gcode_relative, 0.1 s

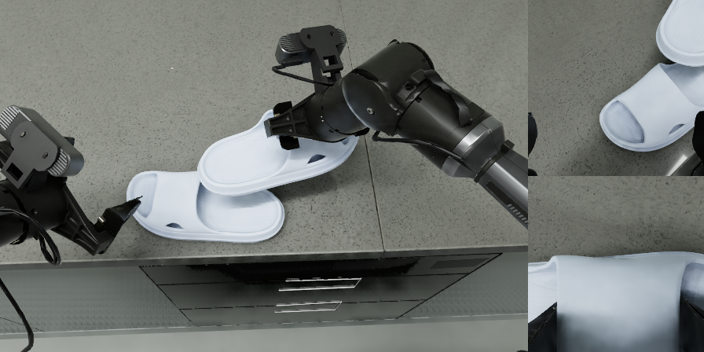R 331 -47 124, 38 25 -89, 29 -95 -14, 69. L 240 205 165, 64 -40 -66, -66 -73 -19, 100. Camera 2 18 633, 45 -1 -89, -2 -100 0

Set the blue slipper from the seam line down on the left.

T1 G91 G1 X1.8 Y7.7 Z-0.1 A0.0 B0.1 C1.2 S28.3
T2 G91 G1 X2.3 Y-3.7 Z1.7 A0.0 B0.4 C-1.8 S99.8
